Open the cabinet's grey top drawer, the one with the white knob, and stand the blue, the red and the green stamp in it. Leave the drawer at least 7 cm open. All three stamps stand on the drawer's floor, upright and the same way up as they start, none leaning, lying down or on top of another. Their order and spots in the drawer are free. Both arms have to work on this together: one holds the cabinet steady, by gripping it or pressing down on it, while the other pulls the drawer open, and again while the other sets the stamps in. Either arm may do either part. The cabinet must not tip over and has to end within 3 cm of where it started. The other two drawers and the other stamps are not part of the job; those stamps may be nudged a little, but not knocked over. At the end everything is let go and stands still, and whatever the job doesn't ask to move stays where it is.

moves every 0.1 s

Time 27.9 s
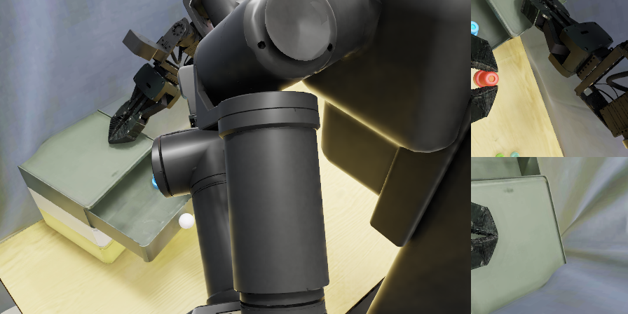C550 R439688415435559452441500581000e559620466 L479678408479570568595499530018e511621287

R502504501 L447490458499483500490
R502503501 L446497458499484501490
R502503501 L454514466499487500490
R502504501 L462528474499490500490
R502503501 L479537487499494500490
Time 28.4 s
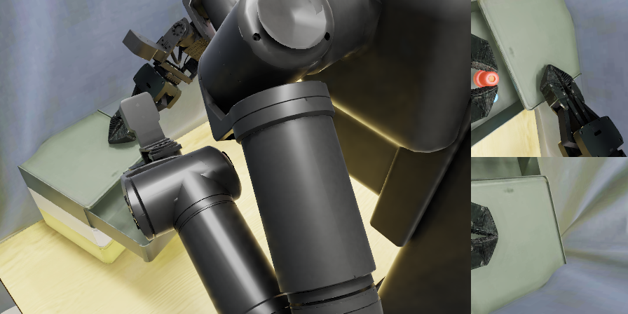C550 R439688415435559452441500580000e559619466 L456683393464570562586500550018e521617284

R502503501 L491538498
R502503501 L500534503
R502503501 L499528503
R501502501 L500520502
R500500500 L501515501
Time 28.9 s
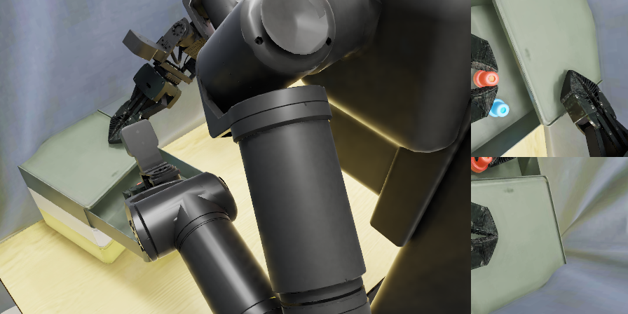C550 R439688415435559452441500580000e559619466 L455696394463570561586500552018e519620287

L501508500
L501504500
hold
hold
hold
R501502501 L500501500500500499514
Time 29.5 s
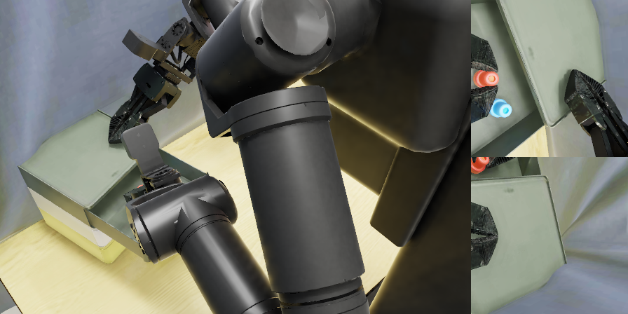C550 R439688415436560452441500580000e559619466 L455698394463570561586500552018e519621287

R502504501 L500500500500500499514
R502504501 L500499499500500500511
R501504501 L500499499500500500505
R501503501 L501491497
R502503501 L503482495
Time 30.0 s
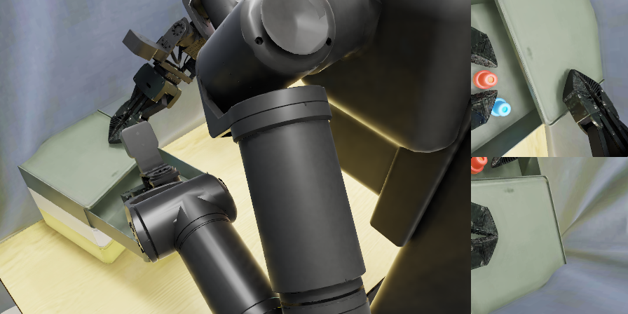C550 R439688415435559452440500580000e559619466 L455696394463570561586500552030e519620287

R502504501 L510466494500501500500
R501504501 L518455494499502500500
R501503501 L535466513500507500500
R502503501 L550482533500512500500
R502504501 L560501543500516499500
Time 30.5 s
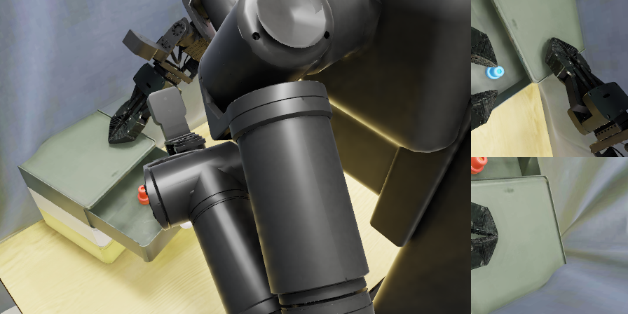C550 R439688415435559452440500580000e559619466 L471682400471571564591501541030e518617284

R501504501 L558507548501517499500
R501503501 L556523544500519499500
R502503501 L552530544501520500500
R502504501 L548539540500521499500
R501504501 L546541540500521499500
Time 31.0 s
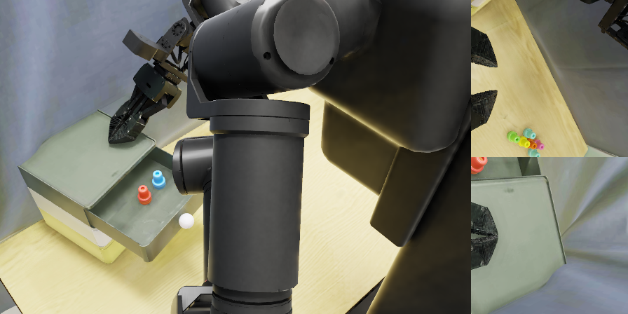C550 R439688415435559452440500580000e559619466 L497696421495571570600500508030e503630295

R501503501 L543543537500518501500
R502503501 L545542536501516500500
R502504501 L544539532500513499500
R501504501 L539536529500510500500e508520536
R501503501e497496502 L535530525500508500500e512516531
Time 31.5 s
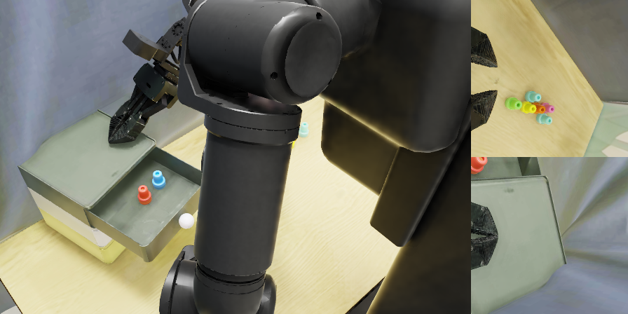C550 R439688415435559452441500580000e559619466 L518716437511571570599501484030e499640313

R502503501e498496502 L533527520500506499500
R502504501 L525521517500504499500
R502504501 L522519514499504499500
R501502501 L515513511
R501500500 L511508508
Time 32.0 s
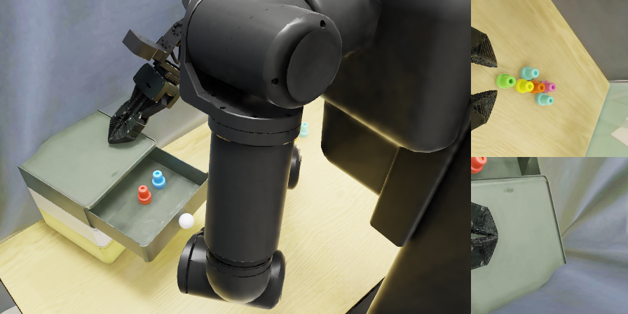C550 R439688415435559452441500580000e559618467 L529726444516571569597500477030e503645323

L506504504
L503501502
hold
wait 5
L501507507
L503514514
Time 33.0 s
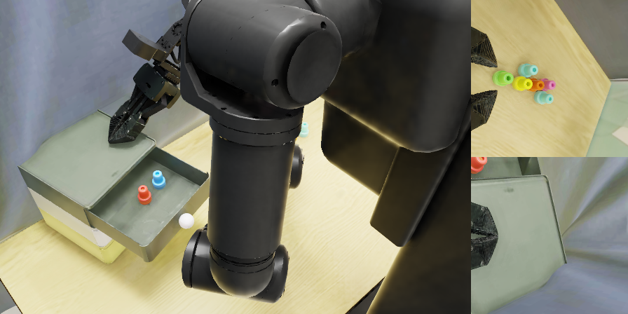C550 R439688415435560452441500581000e558618467 L530728446516571569597499477030e504645326

L504518519
L505520520
L503516516
L502512511e493502517
L500506505e491501510
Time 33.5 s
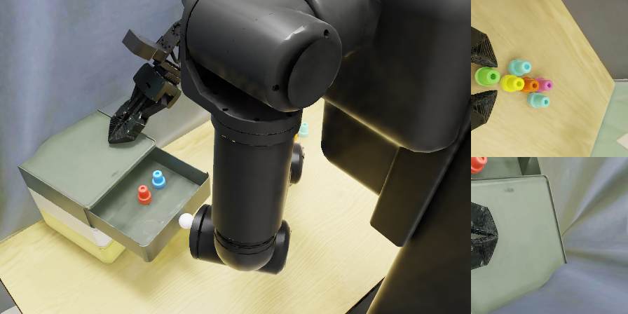C550 R439688415435560452441500581000e558618467 L533736454517571569597499478030e506647336

L499502502
hold
hold
hold
hold
L499500499500501500477
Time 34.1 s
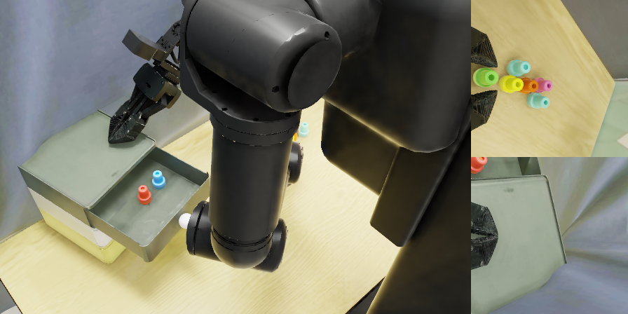C550 R439688415435560452441500581000e558618467 L532736454517571569597500477028e505647337

L499500499500501500477
L500500500500500500483
L501500500500500500491
L501500500500500500491
L501499500501500500491
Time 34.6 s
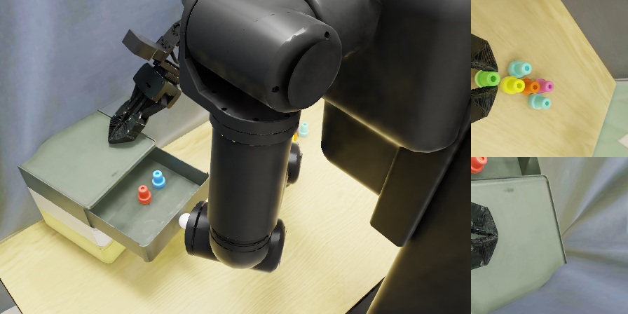C550 R439688415435560452441500581000e558618467 L532736454517571569597500477018e504647336

R501502501 L500490498
R501504501 L500483495
R501504501 L494466490
R501503501 L489453485
R501503501 L474450475501497500490
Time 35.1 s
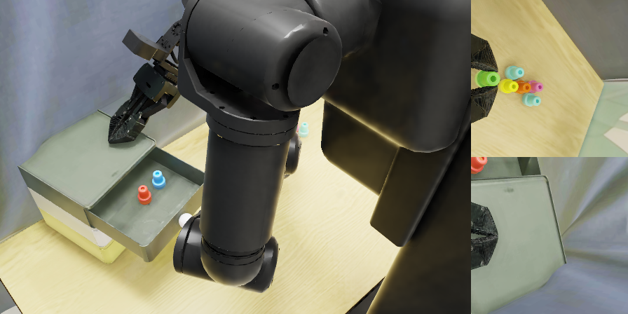C550 R439688415435559452440500580000e558618467 L529721449517570569597500477018e500645327

R501503501 L464453467500495500490
R502503501 L456457461500494501490
R501503501 L456456463501493500490
R501503501 L455458461500490500490
R502503501 L455458461500488501490
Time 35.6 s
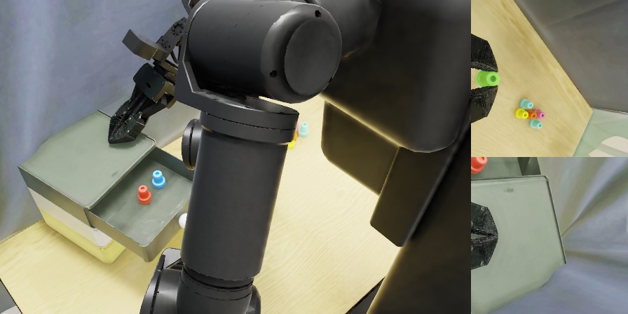C550 R439688415435559452440500580000e558618467 L508699431507570571600500490018e495635305

R501503501 L456458460500485500490
R501503501 L456460458500483500490
R501503501 L454464456500481501490
R501503501 L453469453499480501490
R501503501 L451477451499481500490
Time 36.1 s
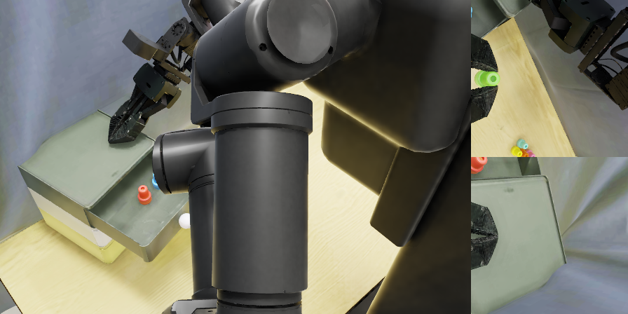C550 R439688415435559452440500580000e558618467 L487681412487570570598500518018e504621287

R501503501 L448483449499481500490
R502503501 L448493446498482500490e543464480
R501503501 L449498447499484500490
R501503501 L453511454499486501490
R501503501 L457522460498488501490
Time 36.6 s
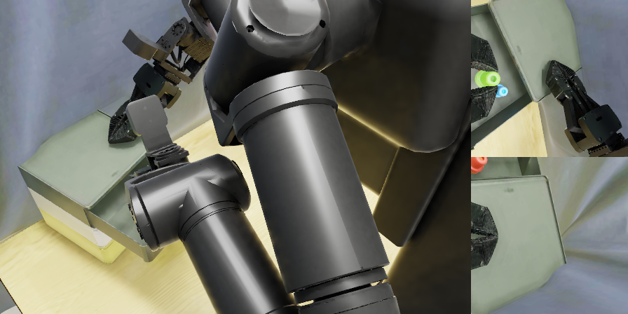C550 R439688415435559452440500580000e558618467 L462677389467570564589500546018e522606278

R501503501 L475533479499493500490
R502503501 L487539494499497500490
R502503501 L497536503
R501503501 L497529505
R501502500 L498520504
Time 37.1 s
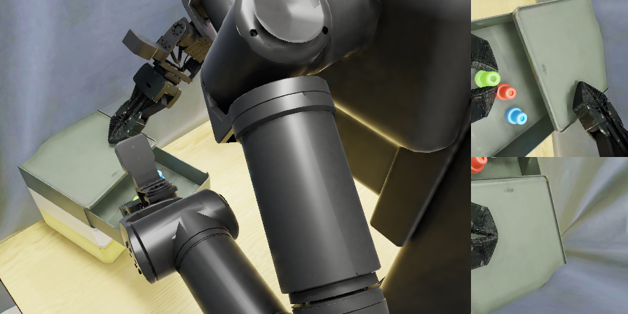C550 R439688415435559452440500580000e558618467 L455695384464571560586500552018e521612281

R500500500 L499515502
L499507501
L500502501
hold
hold
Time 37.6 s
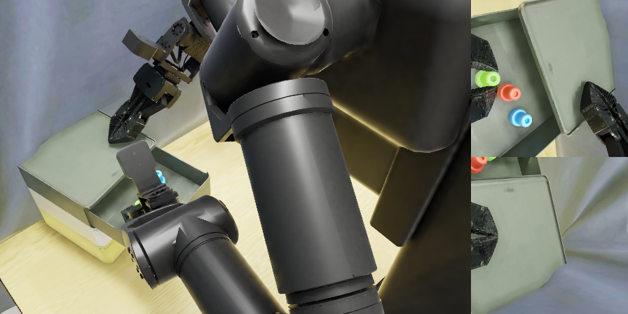C550 R439688415436560452441500580000e558618467 L455698384464571560586500552018e521613282

R501502501 L499499501500500501516
R502504501 L499499501500500501516
R501504501 L500499500501500500513
R501503501 L499499500501500500505
R501503501 L502493496
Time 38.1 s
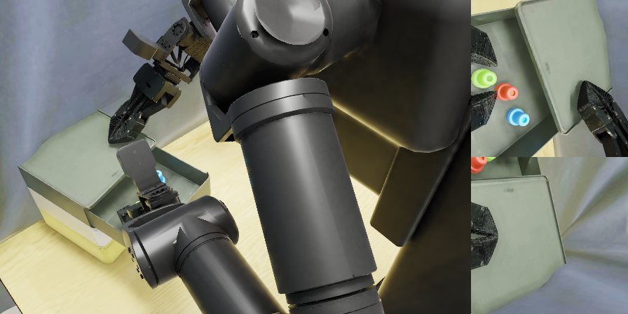C550 R439688415436559452440500580000e558618467 L455697385464570561586500551032e521612281

R501503501 L504486493
R501503501 L508474486
R501503501 L512467479
R501503501 L515469474
R501503501 L516474472
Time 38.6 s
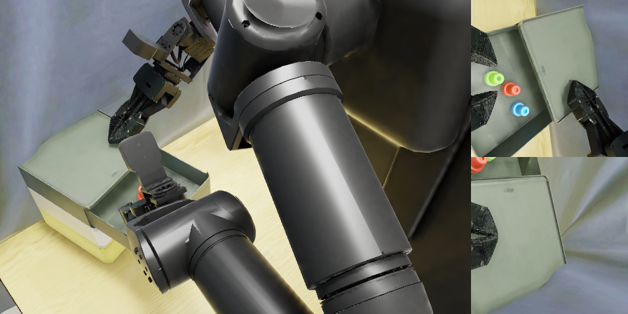C550 R439688415436559452440500580000e558618467 L460683377463570562586500551032e527599276

R501503501 L515480475
R501503501 L512484478
R501502501 L509488484e499467492
R500500500 L506492488e493472492
L505496493
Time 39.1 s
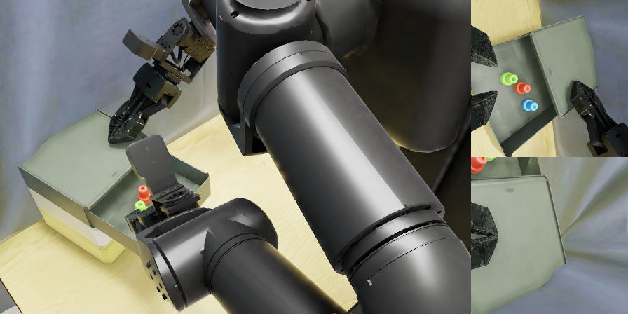C550 R439688415436560452441500580000e558618467 L464677369464570561586500552032e531583273

L502498497
hold
hold
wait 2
R504492503501500499540
R507483506501500499540
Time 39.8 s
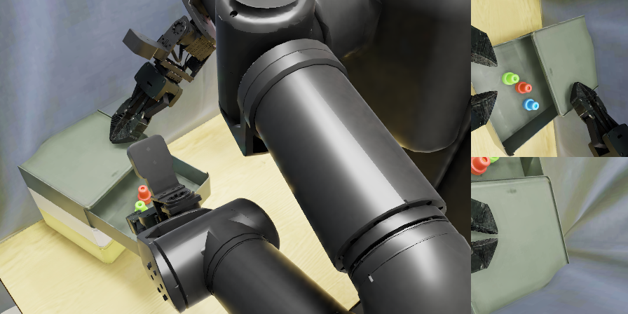C550 R441688416437562453441501581016e559617468 L465677369464570561586500551032e531582272

R508473507500500500533
R504465505499500502515
R501467503499500503505
R500474502499500503500
R498483498
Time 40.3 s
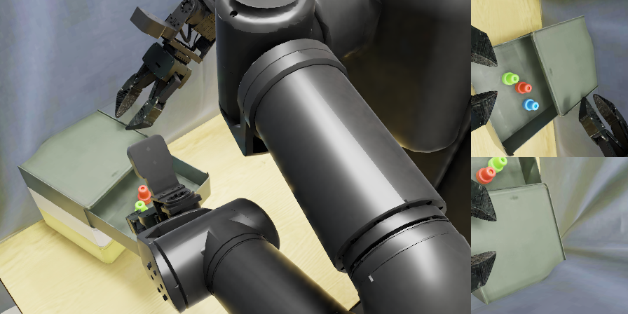C550 R445680420437562454441501581039e564614474 L465676369464570561586500551032e531581272

R496488497
R496490496
R496490496
R495490496
R495490495
R496492496
